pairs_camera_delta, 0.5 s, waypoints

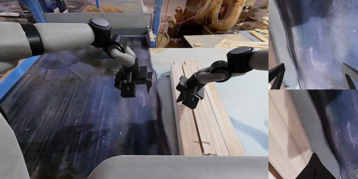R 188 44 562, -35 63 69, -85 -52 4, 0. L 8 4 520, 17 71 68, -98 4 20, 89. Base. Camera 504, 0 -70 -71

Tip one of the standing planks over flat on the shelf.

R: position x=-22 y=+0 z=+5 rotation rx=+1.5 ry=+0.3 rz=+1.0 | L: position x=+0 y=+0 z=+0 rotation rx=+0.0 ry=-0.1 rz=+0.0 | base forward=+0 left=+0 turn_left=+0.0
